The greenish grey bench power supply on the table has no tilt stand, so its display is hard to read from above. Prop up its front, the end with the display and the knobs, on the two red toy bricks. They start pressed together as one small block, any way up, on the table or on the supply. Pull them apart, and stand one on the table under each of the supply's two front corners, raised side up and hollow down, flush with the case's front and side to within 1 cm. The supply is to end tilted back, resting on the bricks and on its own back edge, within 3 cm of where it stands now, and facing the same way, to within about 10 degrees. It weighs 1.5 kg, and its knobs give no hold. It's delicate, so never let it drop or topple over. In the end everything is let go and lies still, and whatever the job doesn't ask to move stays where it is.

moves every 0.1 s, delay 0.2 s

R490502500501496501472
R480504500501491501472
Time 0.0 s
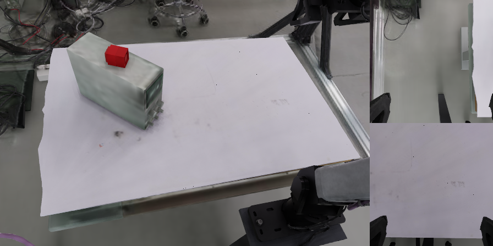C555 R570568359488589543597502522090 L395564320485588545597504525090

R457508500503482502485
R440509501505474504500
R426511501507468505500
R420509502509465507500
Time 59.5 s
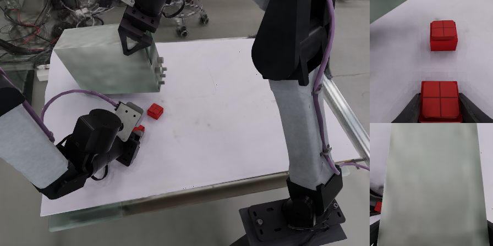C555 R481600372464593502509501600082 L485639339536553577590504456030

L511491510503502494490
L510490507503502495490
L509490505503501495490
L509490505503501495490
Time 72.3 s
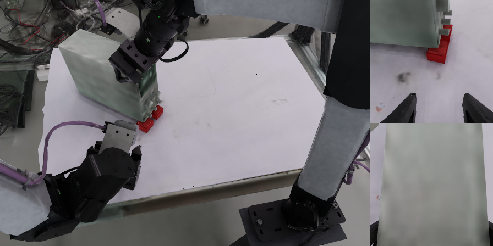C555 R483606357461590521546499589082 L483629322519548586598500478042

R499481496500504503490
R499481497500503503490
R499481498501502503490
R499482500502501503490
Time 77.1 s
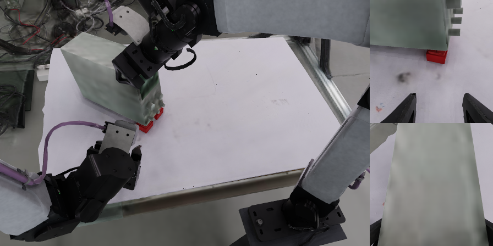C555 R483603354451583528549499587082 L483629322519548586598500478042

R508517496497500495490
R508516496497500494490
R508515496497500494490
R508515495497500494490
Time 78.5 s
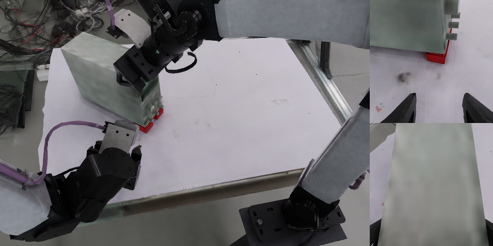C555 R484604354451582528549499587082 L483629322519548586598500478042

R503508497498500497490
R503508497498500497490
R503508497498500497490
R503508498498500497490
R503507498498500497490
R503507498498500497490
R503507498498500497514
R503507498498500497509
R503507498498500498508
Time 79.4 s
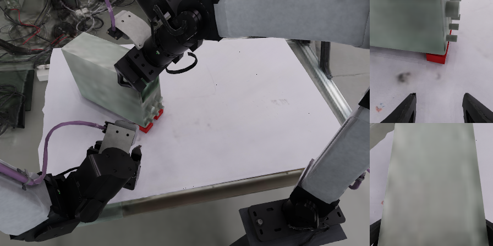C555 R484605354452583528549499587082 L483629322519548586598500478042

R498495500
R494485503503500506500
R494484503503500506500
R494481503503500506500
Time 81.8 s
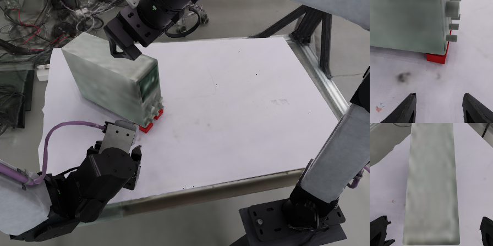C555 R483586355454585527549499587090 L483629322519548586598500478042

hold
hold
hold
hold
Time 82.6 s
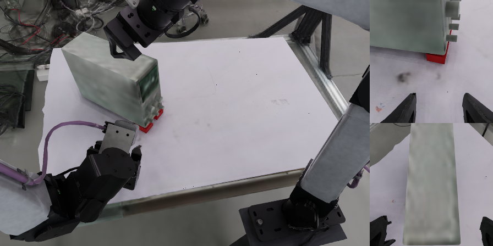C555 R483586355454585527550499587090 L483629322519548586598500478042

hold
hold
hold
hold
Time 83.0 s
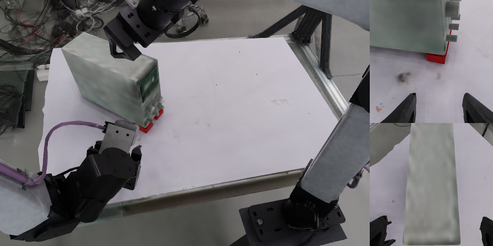C555 R483586355454585527550499587090 L483629322519548586598500478042

done
